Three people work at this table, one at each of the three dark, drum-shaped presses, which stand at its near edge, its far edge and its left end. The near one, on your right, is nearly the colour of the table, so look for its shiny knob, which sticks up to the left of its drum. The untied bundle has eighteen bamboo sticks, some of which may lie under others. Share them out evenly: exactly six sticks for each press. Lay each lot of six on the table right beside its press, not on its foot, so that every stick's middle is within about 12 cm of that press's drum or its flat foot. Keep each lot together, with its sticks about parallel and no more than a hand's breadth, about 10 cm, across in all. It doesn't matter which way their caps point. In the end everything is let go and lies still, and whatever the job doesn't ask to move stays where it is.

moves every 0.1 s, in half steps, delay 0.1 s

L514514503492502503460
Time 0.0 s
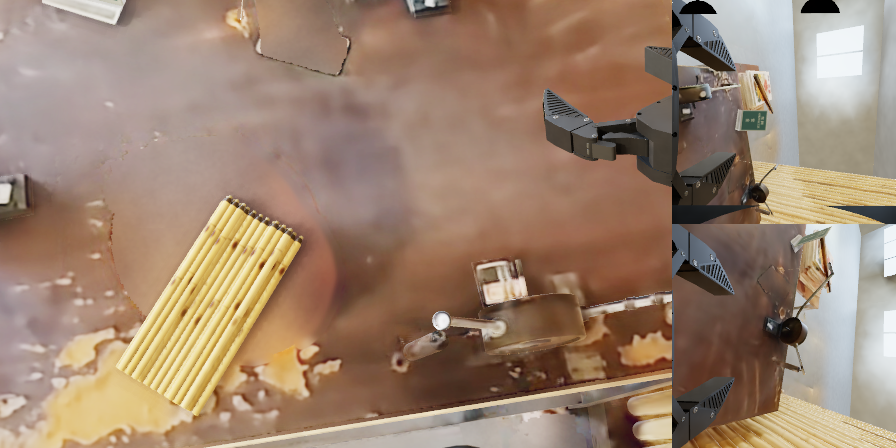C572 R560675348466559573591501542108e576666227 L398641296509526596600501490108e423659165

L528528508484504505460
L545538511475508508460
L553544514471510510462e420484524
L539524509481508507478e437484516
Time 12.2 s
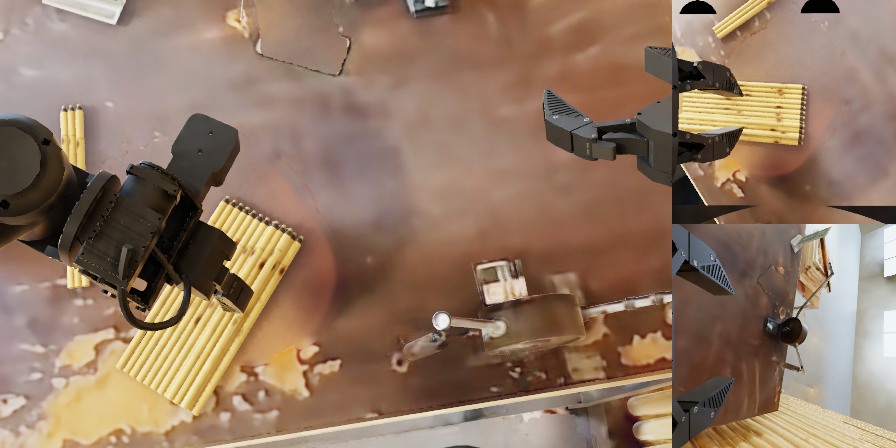C572 R560675348466559573591501542108e576666227 L466704297500600499589499455045e395624259

L511498493502506502500
L513500491
L513500491500506500500
L513500489500506500500
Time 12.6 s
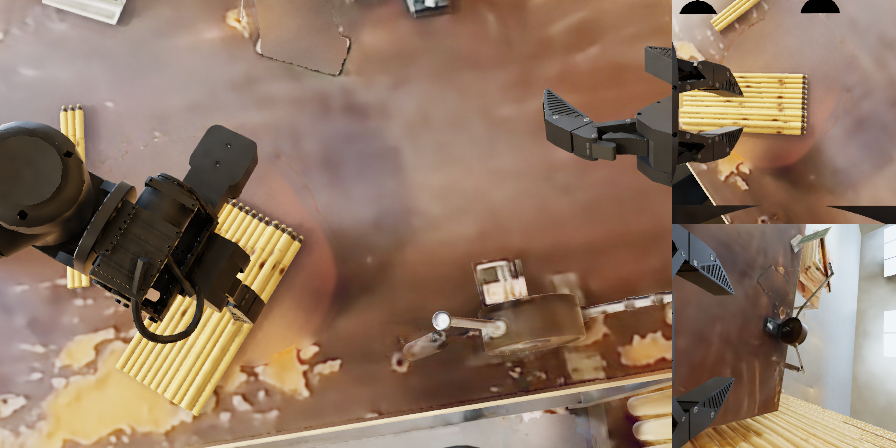C572 R560675348466559573591501542108e576666227 L469704295500600499588500452045e396622260

L511500491
L506500494e503488508
L502500496e502486506
hold
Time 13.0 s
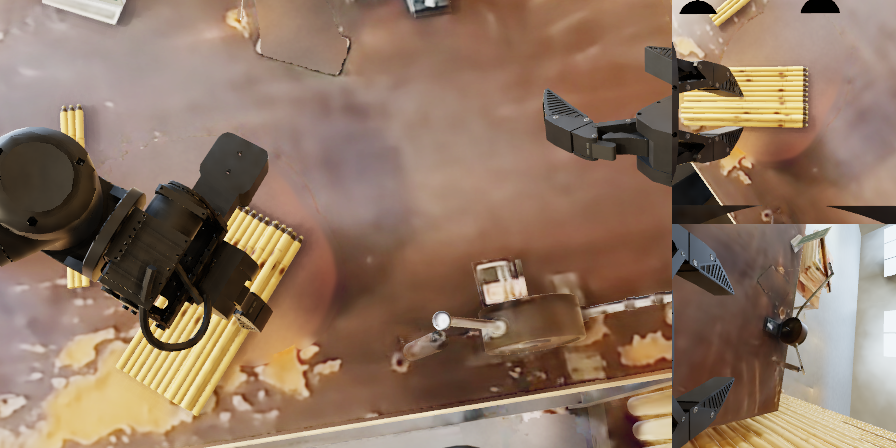C572 R560675348466559573591501542108e576666227 L470705293500600499587500451045e396621261

hold
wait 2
L500514502
L500528502
L500538498
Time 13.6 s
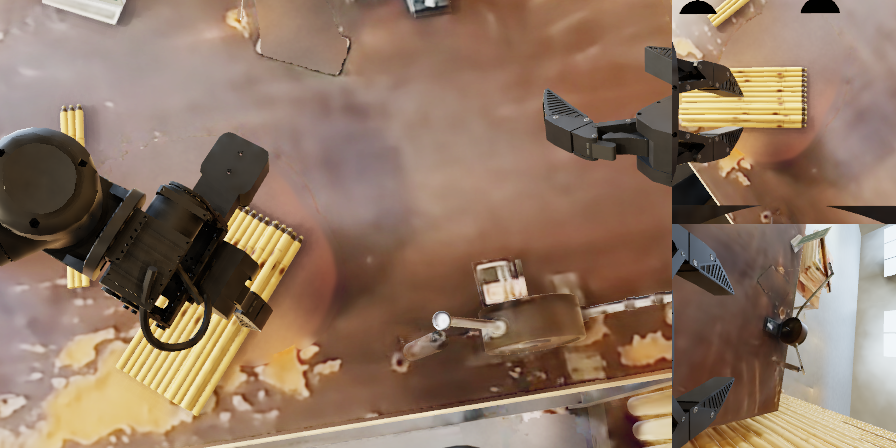C572 R560675348466559573591501542108e576666227 L470706294500600500587500450045e397621261

L500538496
L500528496
L498520498
L498510500498502500494
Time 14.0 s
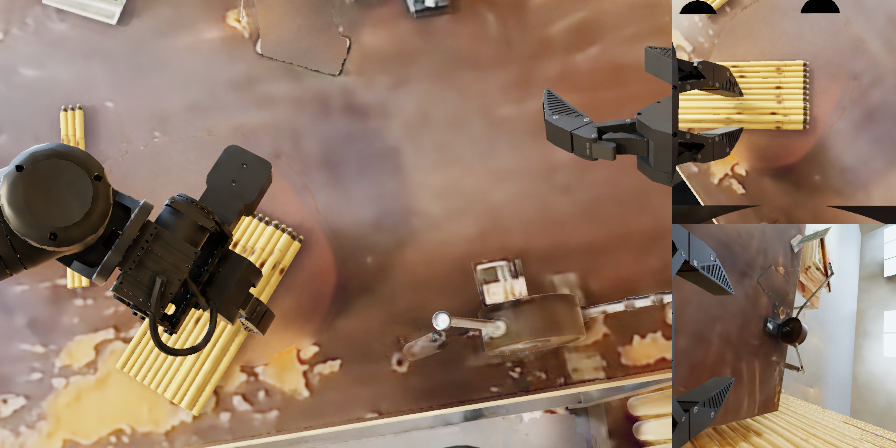C572 R560675348466559573591501542108e576666227 L470712294500600500587500450045e398624261

L498504498498502500494
L500502500500500500488
L500502500500500500488
L500500500500500500488
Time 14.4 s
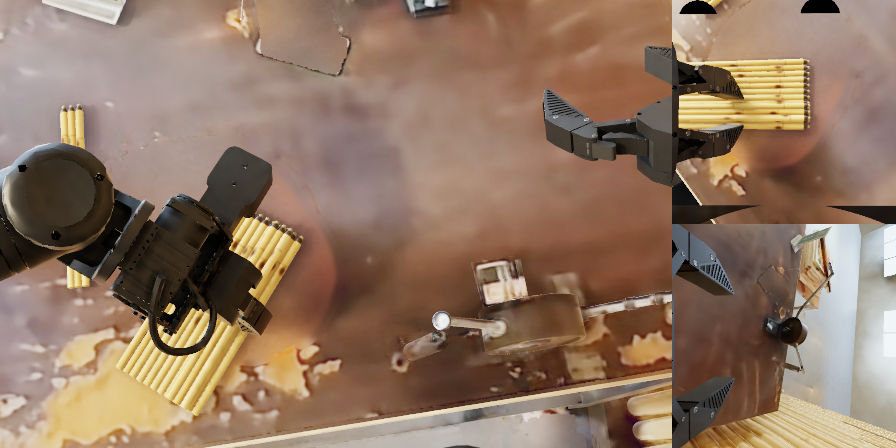C572 R560675348466559573591501542108e576666227 L470713294500600499586500450033e398624261

L500500500500500500488
L500500500500500500488
L500500500500500500488
L500502500500500500488
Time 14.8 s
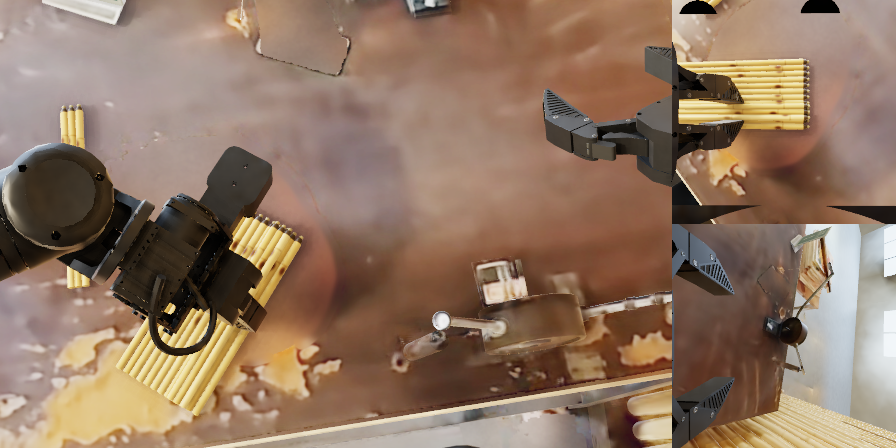C572 R560675348466559573591501542108e576666227 L470713294500600499586500450024e398624261

L500502500500500502494
L500500500500500502494
L500492500500500500494
L498486500500500500504
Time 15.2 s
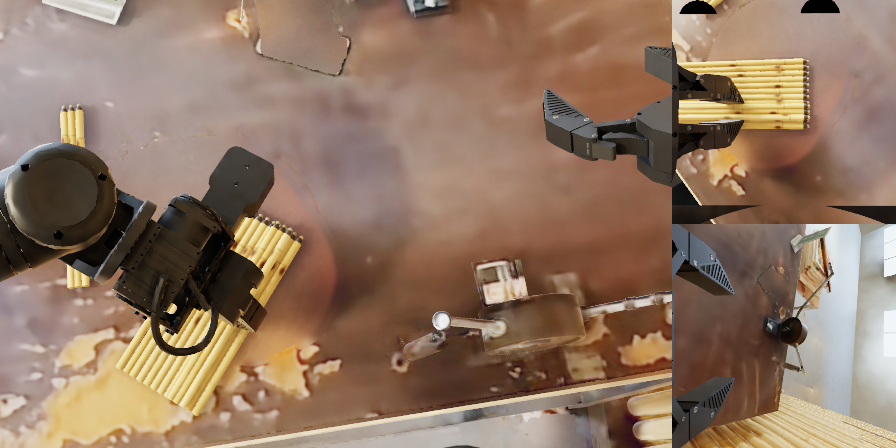C572 R560675348466559573591501542108e576666227 L470712293500600499586500449023e398624261

L498470502
L498460502
L498472504
L498488506
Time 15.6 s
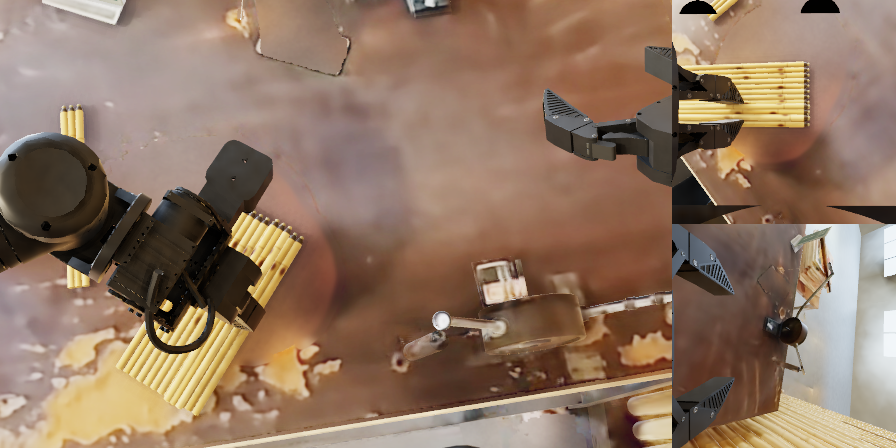C572 R560675348466559573591501542108e576666227 L470707293499600499586500449023e397622261

L498496502
L500496502
hold
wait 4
R488504497500492496460 L483500517500490500500
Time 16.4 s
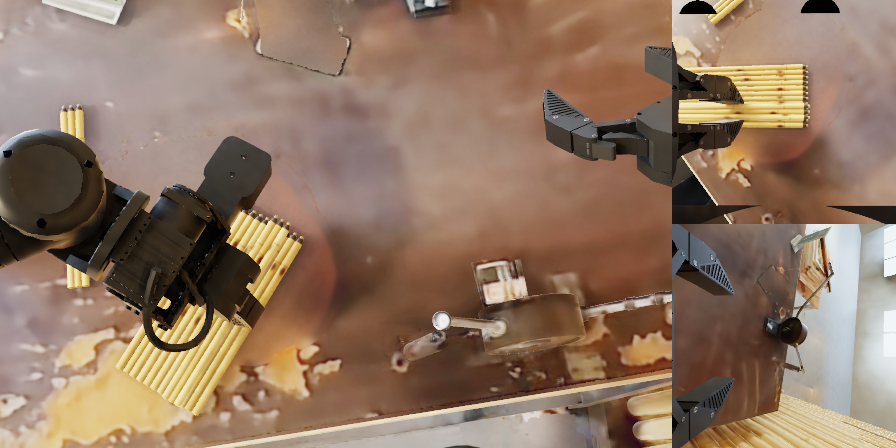C572 R560675348466559573591501542108e577665227 L470707293499600499586500449023e397621261

R474506496499482490460 L466502534500482500500
R464512493499476486460 L446502548500476500500
R462512493499474486472 L444502552500474500500
R467514492499478488489 L448502550500476500500
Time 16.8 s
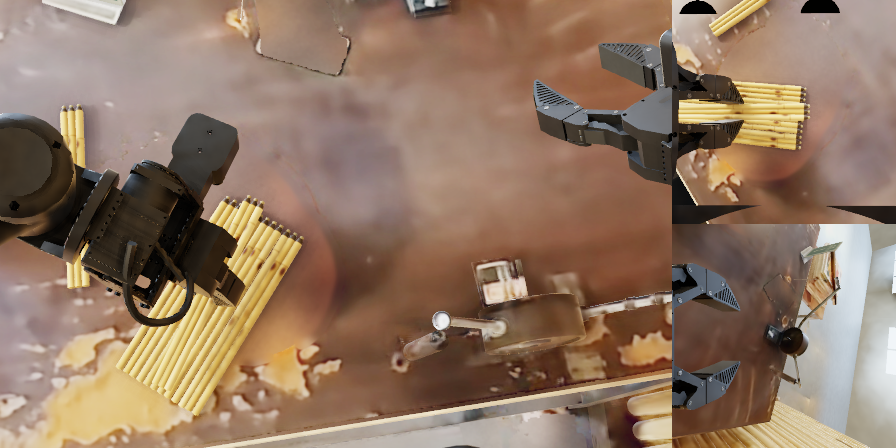C572 R554676347460562568583494555065e582663228 L462707301500600499593500462023e394620260

R468512494499478486500 L450502549500476500500
R465514491499476486500 L446502550500474500500
R466512494499476486500 L446502550500476500500
R466512494499476486500 L446502550500476500500
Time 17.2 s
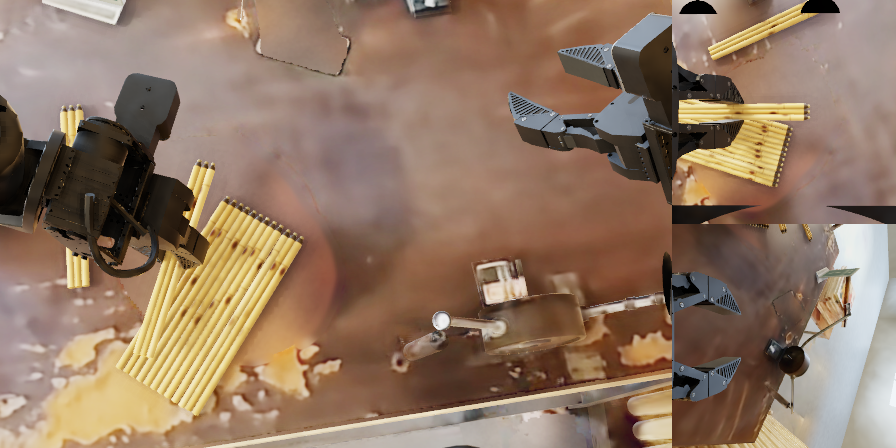C572 R547678346456566561573487567062e589660230 L452707311500600499598500478023e393619259

R466510494499476486500 L444500550500474500500
R466508494499476488500 L444502548500474500500
R466508494499476486500 L444502550500474500500
R465510491499474484500 L444504552500472502500
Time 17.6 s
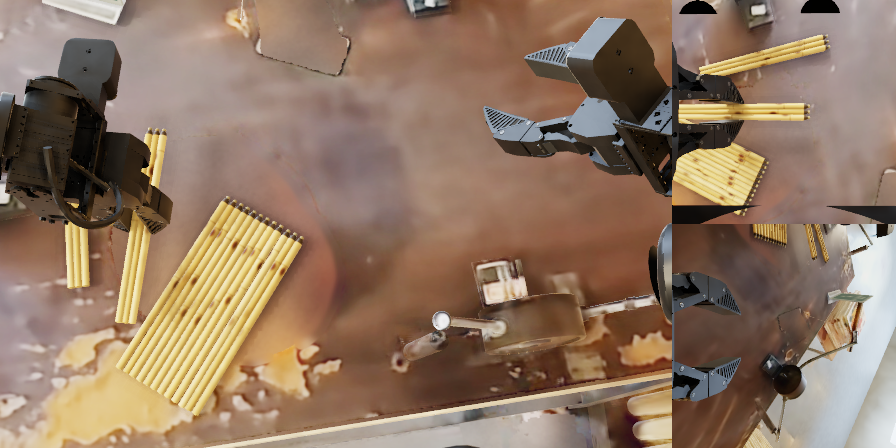C572 R542680345453570554561482577062e594657234 L443707319500600499600500493023e392618259

R469508492501476486500 L455504545500476502500e510508505
R465510491501474486500 L465508536500482500500e510512505
R459514487499468482500 L470516528500482498500
R453514485499466480500 L476528520500488500500
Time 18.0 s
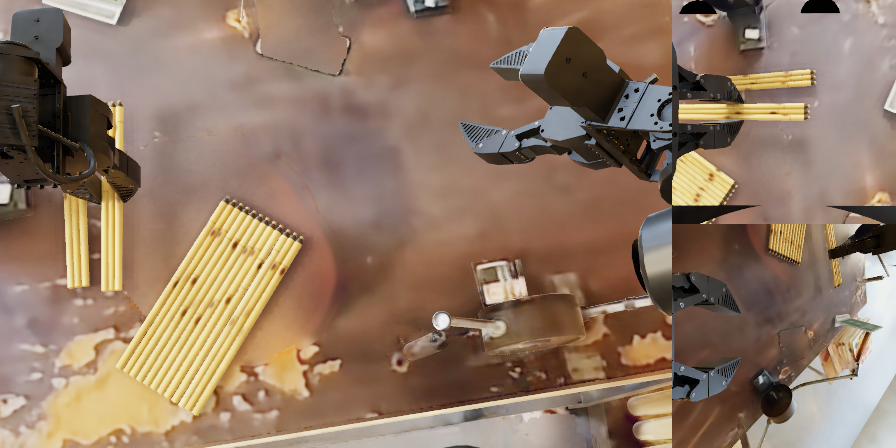C572 R533682342451576543540476588062e600651241 L433709329500600499599500510023e395619260

R455512485499466480500 L483538515
R455512483499464480500 L494532504
R457512485499464480500 L496520498
R451514480499466480500 L500510498498500500514
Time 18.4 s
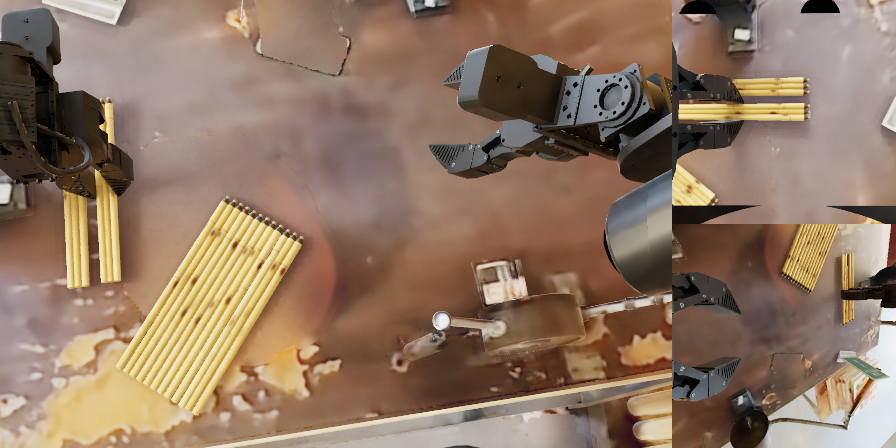C572 R525685339453582532517473595062e603646249 L431713331500600499599500512023e397620261

R446514476501466480500 L500506498498500500508
R440516468501466480500 L498504498500500500506
R440516466499468480500 L500502498
R456510475499478488500 L500502496
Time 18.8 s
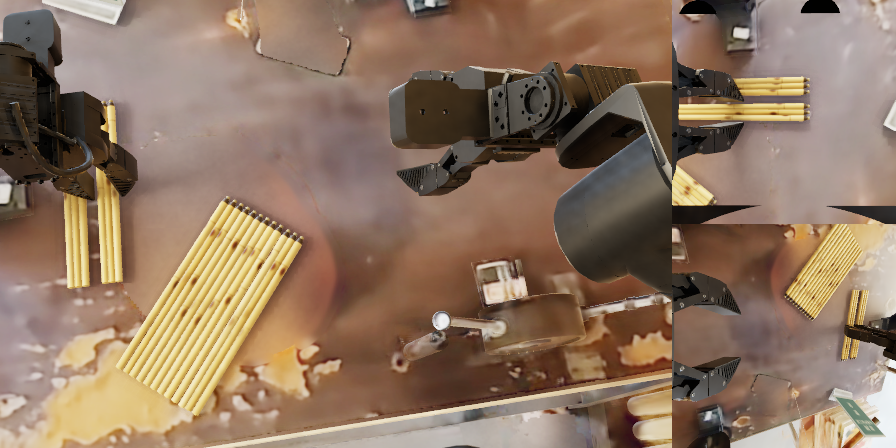C572 R513689332460589520488473596062e600642259 L431714331500600499599500512031e397620262

R454510475501476490500 L498486498
R450516464501472484500 L498470498
R456512469499478488500 L498470504
R456510469499478488500 L491458511
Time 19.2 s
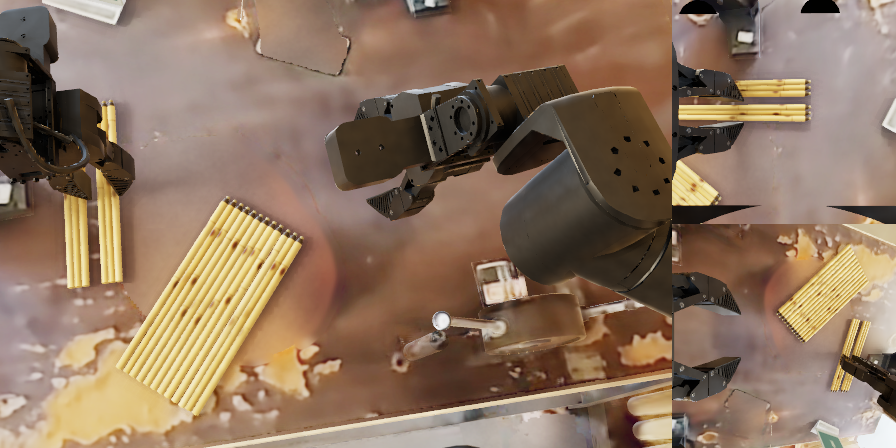C572 R505691326464592514472475593062e596641265 L431711330500600499599500512031e396619261

R455514463501474486500 L483442517
R457512463501478490500 L480448521
R460512465499478488500 L478450525
R455514459499472484500 L476446524
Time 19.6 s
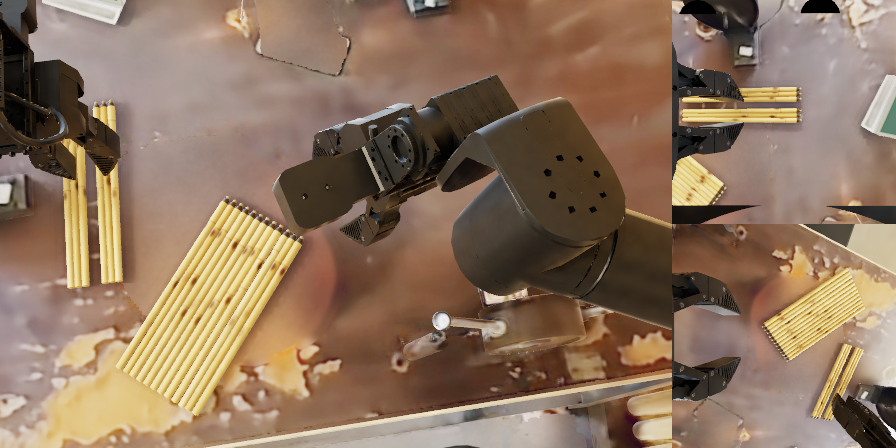C572 R497693319471595509456478587062e590641270 L429702333500600499599500512031e395615262

R458512465501476488500 L480452525
R458512465501478488500 L485464519
R455514459499474484500e453484539 L487470513e513492511
R459512463499478488500e461480537 L489474513
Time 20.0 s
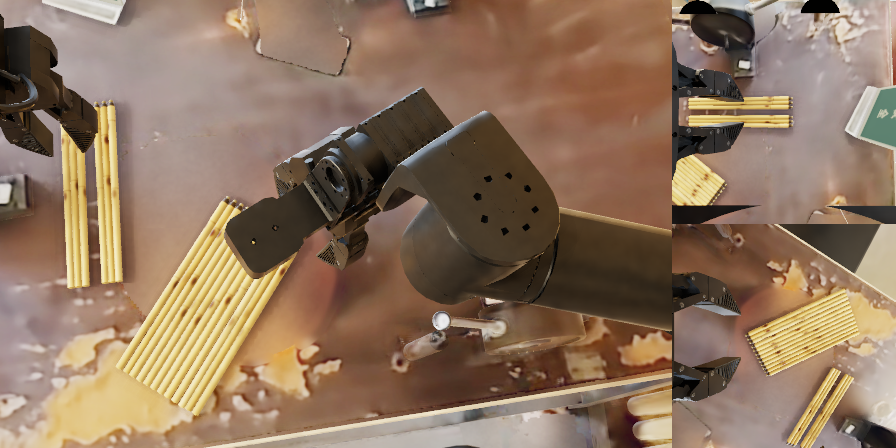C572 R489696312479598504440483579062e582641275 L425693337500600499599500512031e397611265

R462510467501478488500 L497486508
R457514461501474484500
R459512463501476488500
R464510469501480490500e456476529
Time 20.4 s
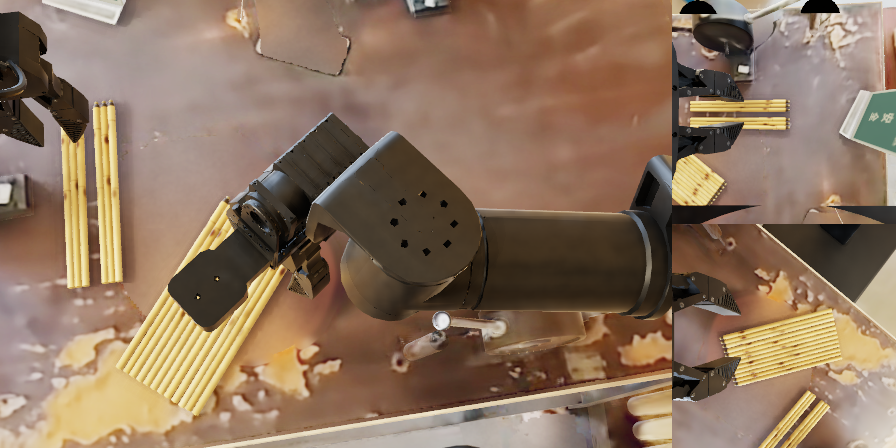C572 R479699302488599501425490566062e571638282 L424691338500600499599500512031e398610265

R470510474501482490500e458470531
R469506478503482490500
R477506482501486492500
R485504487500490494500
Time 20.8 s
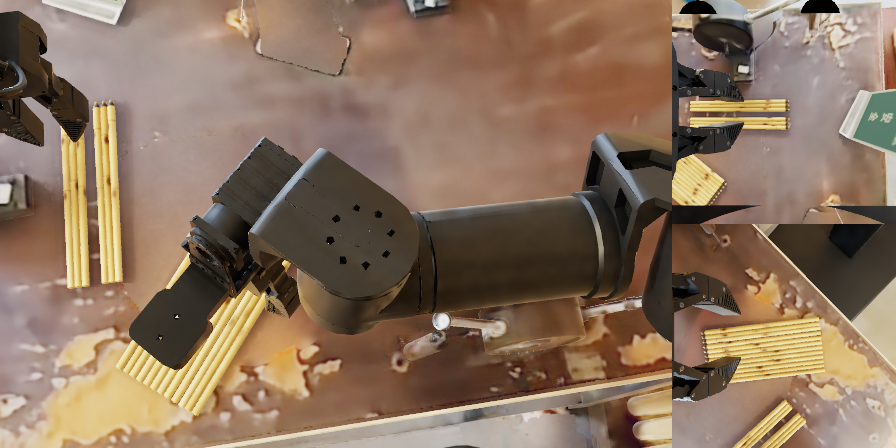C572 R474701297494600500418495557062e564634286 L424691338500600499599500512031e398610265

R489504489500492494500e479476519
R489504489500494496500e478472521
R488502495502494496500
R490502493500494496500
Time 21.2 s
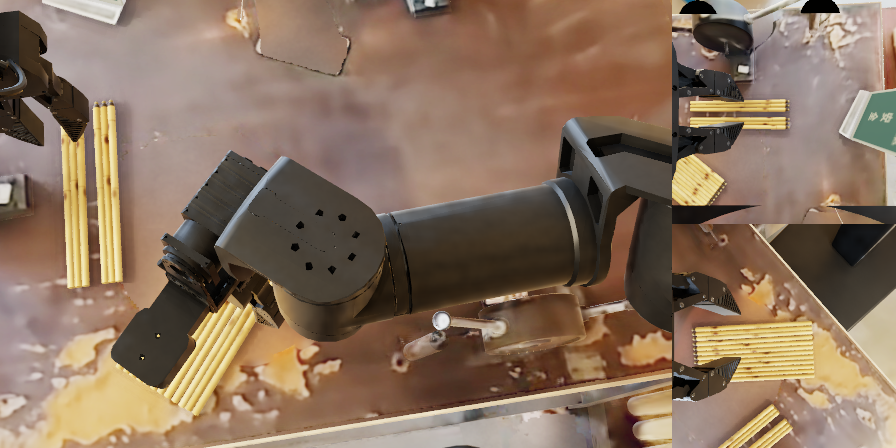C572 R472702295497600500416498553062e560632288 L424691338500600499599500512031e398610265

R491504491500494496500
R491504491500494496500e481478513
R491504491500494496500e481474515
R494498502
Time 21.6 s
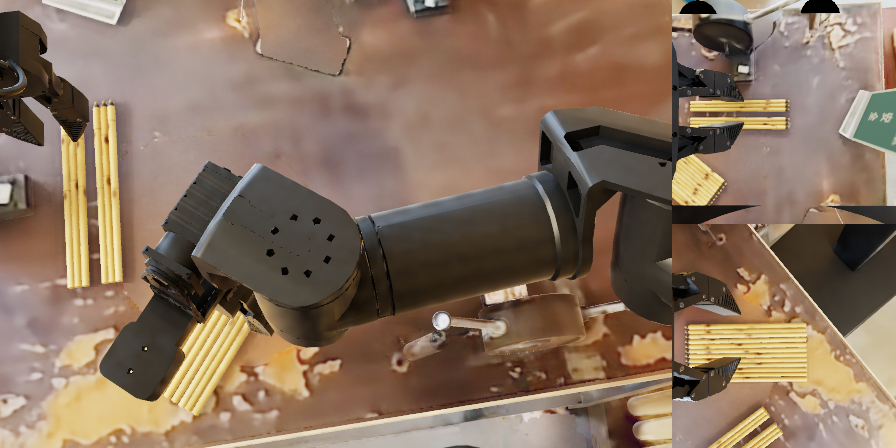C572 R470703293500600499413500550062e557630289 L424691338500600499599500512031e398610265

hold
hold
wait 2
R502522500
R502546498
